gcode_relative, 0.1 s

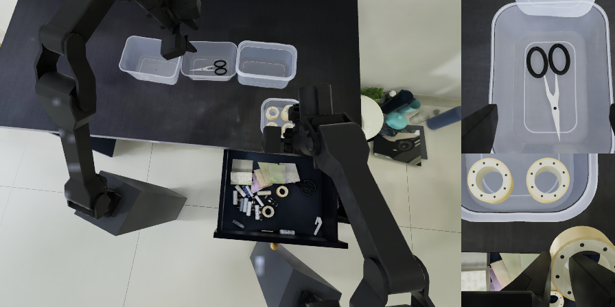R 368 -96 96, 27 8 -96, 37 -93 2, 8. L 498 267 144, 24 -42 -88, -91 -41 -6, 63. Camera 148 -13 675, 20 10 -98, 44 -90 0

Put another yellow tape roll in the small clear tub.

T1 G91 G1 X13.8 Y8.5 Z-9.5 A-0.4 B1.1 C0.3 S0.0
T2 G91 G1 X0.0 Y0.0 Z0.0 A0.0 B0.0 C0.0 S63.3
